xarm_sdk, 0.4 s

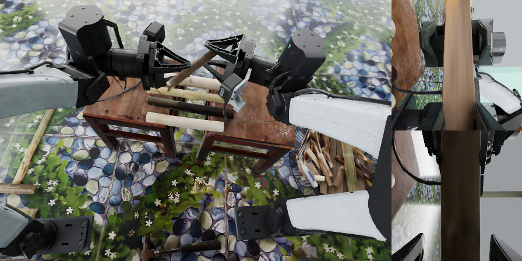R 357 -116 376, 38 92 -1, 2 1 100, 55. L 317 -57 380, -8 -100 -4, -3 -4 100, 26. Camera 29 -47 714, 39 -8 -92, -6 -100 6
right.set_servo_cartesian([357.1, -116.2, 375.7, 90.6, -0.7, 157.5])
right.set_gripper_position(477)
left.set_servo_cartesian([317.3, -56.8, 379.5, 92.3, -1.3, -4.8])
left.set_gripper_position(223)

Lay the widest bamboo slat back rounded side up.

right.set_servo_cartesian([357.1, -116.2, 375.9, 90.6, -0.7, 157.5])
right.set_gripper_position(131)
left.set_servo_cartesian([317.0, -56.7, 378.9, 92.4, -1.0, -4.9])
left.set_gripper_position(130)
